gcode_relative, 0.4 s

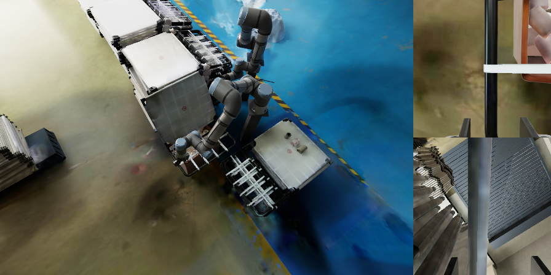R 403 121 687, 80 57 16, -56 64 53, 70. L 600 786 474, 7 13 -99, -77 -63 -14, 50. Camera 388 1268 1934, 2 -45 -89, -100 -7 2

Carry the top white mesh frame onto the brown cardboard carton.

M2
